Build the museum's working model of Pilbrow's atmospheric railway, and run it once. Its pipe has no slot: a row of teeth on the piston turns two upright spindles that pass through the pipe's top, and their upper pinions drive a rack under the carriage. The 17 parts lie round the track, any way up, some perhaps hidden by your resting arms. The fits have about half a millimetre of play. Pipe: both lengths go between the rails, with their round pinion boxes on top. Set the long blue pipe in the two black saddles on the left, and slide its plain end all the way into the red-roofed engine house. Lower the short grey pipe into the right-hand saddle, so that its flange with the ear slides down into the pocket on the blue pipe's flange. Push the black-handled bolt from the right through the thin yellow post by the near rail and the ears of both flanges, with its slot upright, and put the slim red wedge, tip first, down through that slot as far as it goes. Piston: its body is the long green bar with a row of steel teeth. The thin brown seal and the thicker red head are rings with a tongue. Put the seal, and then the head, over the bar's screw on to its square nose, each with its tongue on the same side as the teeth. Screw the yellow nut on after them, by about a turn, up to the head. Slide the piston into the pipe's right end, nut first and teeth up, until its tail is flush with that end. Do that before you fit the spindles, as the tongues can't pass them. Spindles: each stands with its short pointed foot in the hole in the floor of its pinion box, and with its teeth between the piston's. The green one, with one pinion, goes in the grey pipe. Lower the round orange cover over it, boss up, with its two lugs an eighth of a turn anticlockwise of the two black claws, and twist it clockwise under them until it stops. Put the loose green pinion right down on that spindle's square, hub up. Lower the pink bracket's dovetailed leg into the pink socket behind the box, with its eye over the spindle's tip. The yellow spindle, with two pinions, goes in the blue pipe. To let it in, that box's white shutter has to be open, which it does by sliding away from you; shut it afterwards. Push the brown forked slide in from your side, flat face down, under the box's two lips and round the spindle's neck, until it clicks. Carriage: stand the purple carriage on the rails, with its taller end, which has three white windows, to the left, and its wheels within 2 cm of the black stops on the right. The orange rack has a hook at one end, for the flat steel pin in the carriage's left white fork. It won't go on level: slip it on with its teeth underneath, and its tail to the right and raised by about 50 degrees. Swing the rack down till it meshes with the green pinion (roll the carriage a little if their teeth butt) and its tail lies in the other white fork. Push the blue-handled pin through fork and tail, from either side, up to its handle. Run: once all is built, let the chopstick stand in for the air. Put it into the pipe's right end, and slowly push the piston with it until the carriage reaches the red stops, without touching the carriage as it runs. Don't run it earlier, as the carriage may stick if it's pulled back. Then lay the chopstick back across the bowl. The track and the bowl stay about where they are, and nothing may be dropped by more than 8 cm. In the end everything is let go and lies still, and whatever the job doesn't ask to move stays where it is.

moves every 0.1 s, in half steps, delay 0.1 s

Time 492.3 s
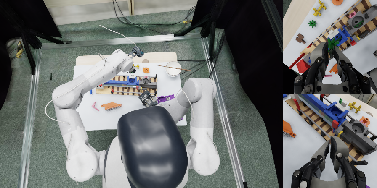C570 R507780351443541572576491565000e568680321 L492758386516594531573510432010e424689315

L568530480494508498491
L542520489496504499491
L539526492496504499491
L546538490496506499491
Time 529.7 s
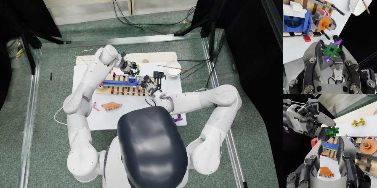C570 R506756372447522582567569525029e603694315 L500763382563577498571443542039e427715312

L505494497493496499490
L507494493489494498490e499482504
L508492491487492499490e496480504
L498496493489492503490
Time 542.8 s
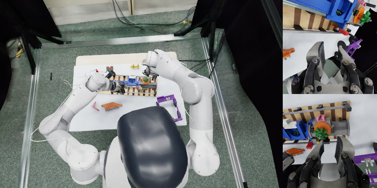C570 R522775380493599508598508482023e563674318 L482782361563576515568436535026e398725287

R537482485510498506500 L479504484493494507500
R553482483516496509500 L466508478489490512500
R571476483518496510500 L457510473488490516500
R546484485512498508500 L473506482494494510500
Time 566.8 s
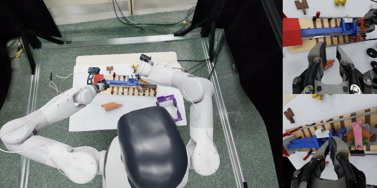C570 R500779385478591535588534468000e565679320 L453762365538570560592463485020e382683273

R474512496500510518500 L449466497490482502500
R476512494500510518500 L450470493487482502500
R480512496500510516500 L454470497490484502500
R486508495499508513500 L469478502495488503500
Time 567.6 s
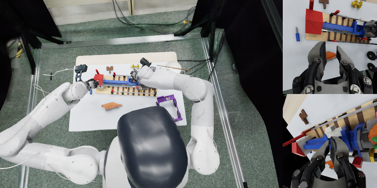C570 R491783385462584540572554456000e570687323 L439755363526578556593465506020e380682265

R496512496
R499514499
R500516500
R499514501
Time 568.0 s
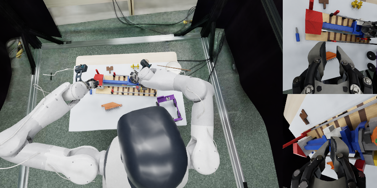C570 R490786384460583540570555454000e570689323 L439754363526578556593465505020e380682265

R497514500
R499510499
R500506500
hold
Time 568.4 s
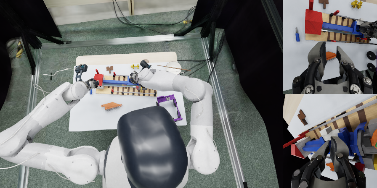C570 R490788384460583540570555454000e569691323 L439754363526578556593465505020e380682265

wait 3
R499500504
R501500511
R502500510
R502502510
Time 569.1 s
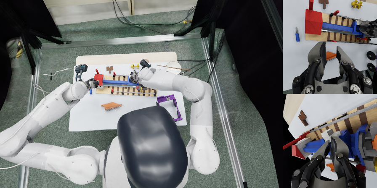C570 R490788386460582540569556455000e569691324 L439754363526578556593465505020e380682265

R501502511
R501500511
R501500511
R501500511
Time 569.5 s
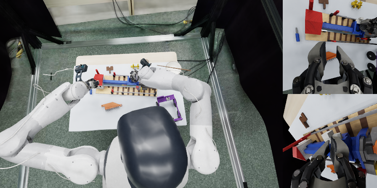C570 R490788388460583540570556454000e568692324 L439754363526578556593465505020e380682265

R501500508
R500500506
R500500500
hold
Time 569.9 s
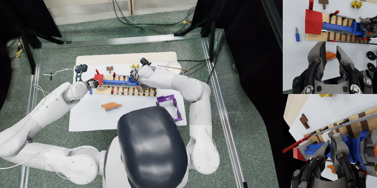C570 R490788389460583540570555454000e568692324 L439754363526578556593465505020e380682265

R501498499
hold
hold
hold
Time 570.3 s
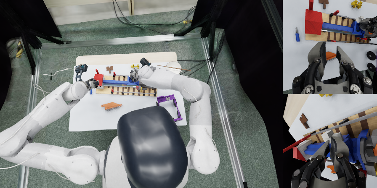C570 R490788389460583540570555455000e568692324 L439754363526578556593465505020e380682265

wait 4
R500478494
R501456490501498499500
R500466494
R499488499
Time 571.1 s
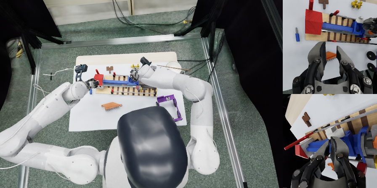C570 R490783388460583540570556455000e569689323 L439754363526578556593465505020e380682265

R500502497
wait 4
R509496514506490490522
R519490530514480481522
R527488545518478476516
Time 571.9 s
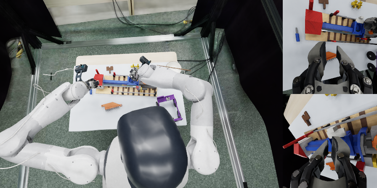C570 R491782389462583540575553461012e568687323 L439754363526578556593465505020e380682265

R530494548518480476500
R528500549517480475500
R528500549517478475500
R527508548516478476500
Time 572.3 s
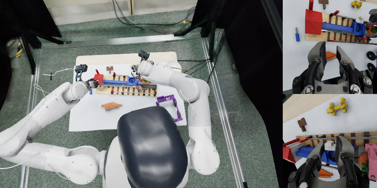C570 R496781398470584545588542481021e563686322 L439754363526578556593465505020e380682265

R527518545514478475500
R523530537514478475500
R519538530514480475500
R511528515506488484500
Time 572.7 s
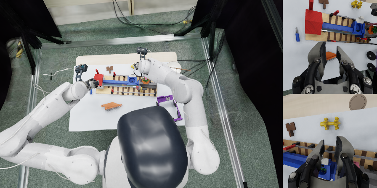C570 R501785407477583550596527499021e557690322 L439754363526578556593465505020e380682265

R505526510505490488500
R504524514506488487500
R502530510505490486500
R502520510504492490500
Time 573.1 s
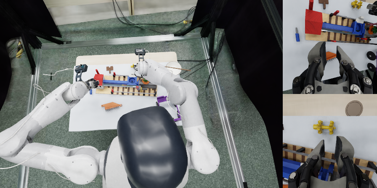C570 R502791409481583552598517508021e553695322 L439754363526578556593465505020e380682265

R502516507501496496500e503524503
R502514507e507522504
R499516504
R500514506
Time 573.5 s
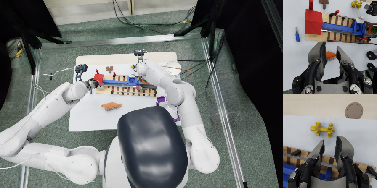C570 R502794410483583552598514511021e551699322 L439754363526578556593465505020e380682265

R498514506
R499512504
R499508501
hold
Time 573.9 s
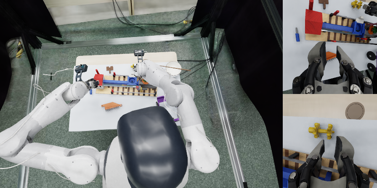C570 R502796411483583552598514510021e550702322 L439754363526578556593465505020e380682265

hold
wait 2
R499504504
R499510507501498501500
R499514510
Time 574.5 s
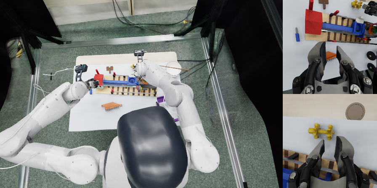C570 R502797412482583552598514511021e550704322 L439754363526578556593465505020e380682265

R499514510
R498512509
R496512507
R499512507
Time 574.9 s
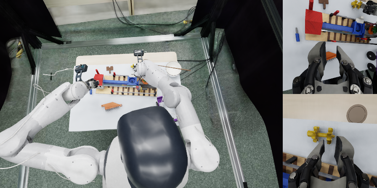C570 R501800413482583553598514512021e549708322 L439754363526578556593465505020e380682265

R499510507
R499508504
R499504501
hold
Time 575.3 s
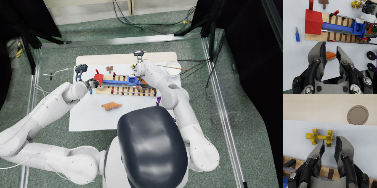C570 R501801415482583553598514511021e547712321 L439754363526578556593465505020e380682265

hold
hold
R500500503500500500479
R500500503500500500479
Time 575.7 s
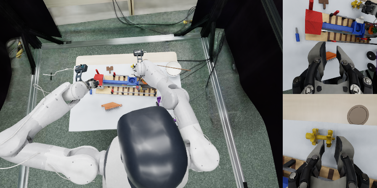C570 R501801415482583553598514512015e547712321 L439754363526578556593465505020e380682265

R500500500500500500490
R499500499500500500492
R500500500500500500492
R500500500500500500492
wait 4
R500492497
R500482497
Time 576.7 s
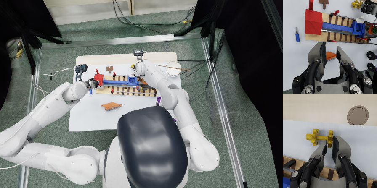C570 R501801415482583553598514512009e547712321 L439754363526578556593465505020e380682265

R504476498
R506474500
R503476497
R501474499
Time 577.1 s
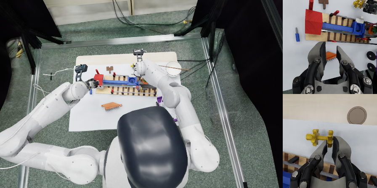C570 R501798414482583553598514512009e548707321 L439754363526578556593465505020e380682265

R503484500
R504494501
hold
hold
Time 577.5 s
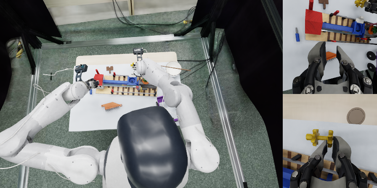C570 R501795413482583553598514512009e549704322 L439754363526578556593465505020e380682265

hold
hold
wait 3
R501484499 L527494508495504493510
R500470497 L556490515492506488510
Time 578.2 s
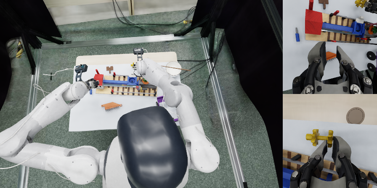C570 R501794413482583553598514512009e550703322 L440754363528578556593463505022e380682266

R499462499500500503492 L568486520491506486507
R500476497 L542492513494504492500
R502476486501500511492 L542492513495506493500
R504470471501500520492 L557492514491506489500
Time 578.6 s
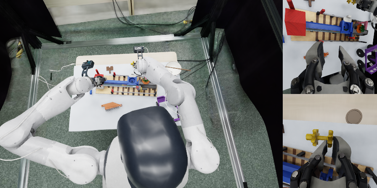C570 R501789413480582553598517511009e552697322 L451752366536579550590456504030e384679274

R506464466501502523492 L569488519491508486500
R500476476501500514492 L542492513494504492500e513506530
R498480472499500513492 L539494513494504492500e514510529
R501474466500500518492e561476498 L558490516489506488500
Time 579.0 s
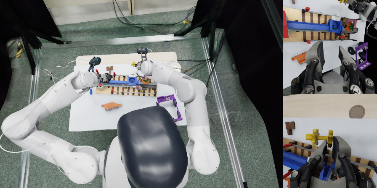C570 R502783408470579554595529510009e562688323 L463750369544578544586450503030e388678282

R506468463500500524492e573476496 L569488519488506487500
R501480474500500516492 L543492514494504492500
R501482472498500514492 L542494513494504492500
R502474464500500521492 L558494516489506488500
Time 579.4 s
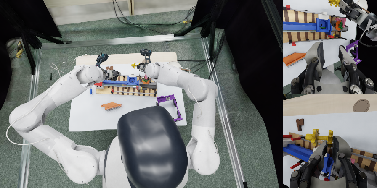C570 R503778402461574555591541510009e573684322 L474748371552577537582443503030e393678289

R506470460500502524492 L571492520489508488500
R503482473498500514492 L541496515494504492500e520516529
R502478464497498519492 L542500513494504492500e521522527
R506464451499500528492 L556504518491504489500
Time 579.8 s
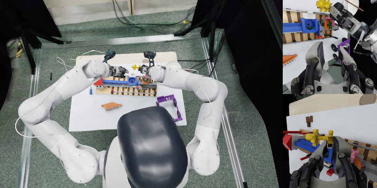C570 R504773395451568555584553509009e582682320 L485746374559575530578438504030e399680297

R508474461498500520492 L548504513494504492500
R503476463497498519492 L525514511
R503470463497498524492 L516520509
R506474463497500521492 L517522507
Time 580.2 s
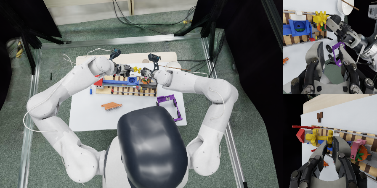C570 R505767387441560554574567508009e592680316 L493748377562573527575434504030e403682302

R503486479498500511492 L510512504
R500486482499498510492 L501506501
R502484480499498513492
R502486480498498511492
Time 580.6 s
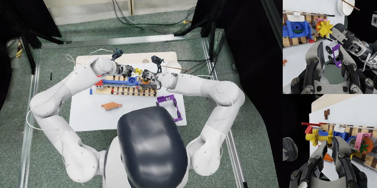C570 R506764383435554553567574507009e599681314 L495750377562574526575434504030e405683303

R503490484499498507492
R502492486499498507492
R502492486499498507492
R503492487499498507492
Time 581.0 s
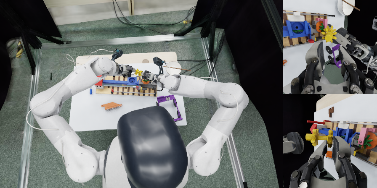C570 R507761380431550552562578507009e603681312 L495750377563573526575434504030e405683303

R502492486499500507492
R501496490
R500498494
R500500500
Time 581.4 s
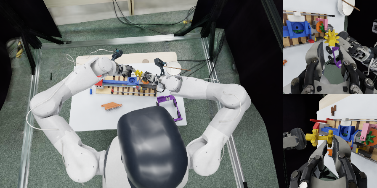C570 R507760377429548551559580506009e605681311 L495750377563573526575434504030e405683303

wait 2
L504504501499502501500
L510508504499504504500
L513510503
L511510502
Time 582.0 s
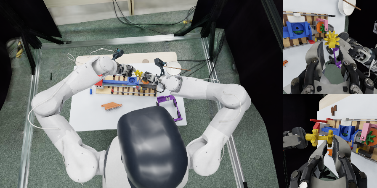C570 R507760377429548551559580506009e605681311 L496751378562574525576435504030e407683304

L509512502
L509510502
L507510501
L507508501
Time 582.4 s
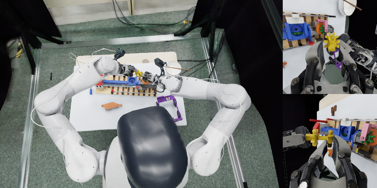C570 R507760377429548552559580506009e605681311 L497753379562575525576436504030e408684306

L506506500
hold
hold
hold
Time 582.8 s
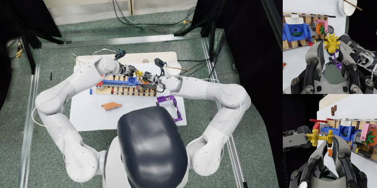C570 R507760377429548551559580506009e605681311 L498754379562575525577436504030e409685306

L500500500500500500470
L500500500500500500470
L500500500500500500483
L500500500500500500486
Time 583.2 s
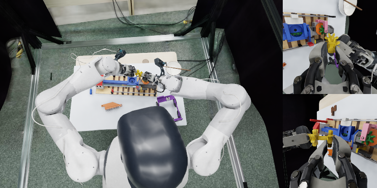C570 R507760377429548551559580506009e605681311 L498754379562575525576436503015e409685306

L500500500500500500486
L500500500500500500486
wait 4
R500500500500500500515
R500500500500500500515
R500500500500500500512
hold
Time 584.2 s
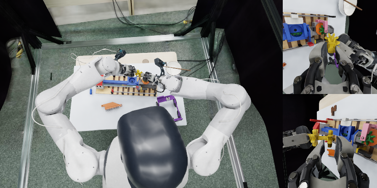C570 R507760377429548551559580506021e605681311 L498754379562575525576436503015e409685306

hold
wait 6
R514490491 L493512502502502513490
R527480481 L488522505504502528490
R529498467496498499500 L489522503505504534490
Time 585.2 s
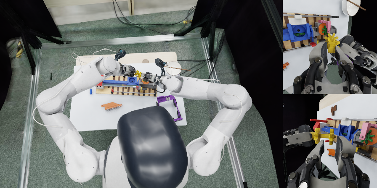C570 R508760377429548552559580506022e606681310 L497755379559577525579438503015e409684307

R522522458491496498500 L490518505505506534490
R503550463490496496500 L488520505503504530490
R486562474488496495500 L489516506503504527490
R481558483490496496500 L490514505501502523490
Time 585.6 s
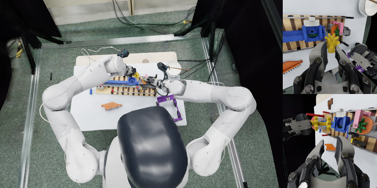C570 R511764370429552547560580504022e609681308 L494761380538589526592461499015e417680310

R479556487489496498500 L492512503501504523490
R478560486489496498500 L490514502501504523490e528498511
R478556486490496496500 L493512505501504520490e528500511
R488530492494498498500 L495518503500504524490
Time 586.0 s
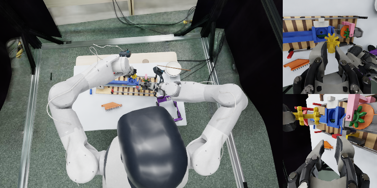C570 R507776367429557541562578500022e604686313 L492764381524593526597477496015e424678313

R496508499 L490524502499504531490
L492524503499504528490
L493522505500504521490
L493518505501502517490
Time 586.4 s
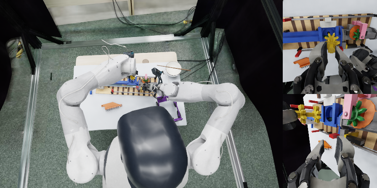C570 R506778367429558540563578499022e602687314 L491769381507597525600495493014e433677315

L496516502501500508490
L500514500
L499516501
L500516500
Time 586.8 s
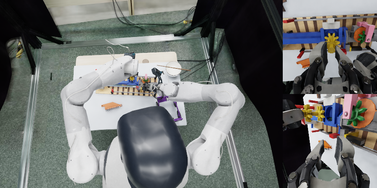C570 R506779366429558540563578499022e602687314 L490772381501597525600501492014e437678316

L499516499
L501510499
hold
hold
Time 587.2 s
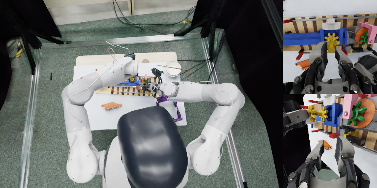C570 R506779366429558540563578499022e602687314 L490775381501597525600501492014e437680316

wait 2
L499502501
L499504501501502499490
L497508500
L497512497
L499514499
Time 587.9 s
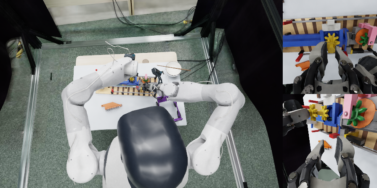C570 R506779366429558540563578499022e602687314 L490776382502596526600500492014e437680317

L499514499
L500514500
L500514500
L500514500
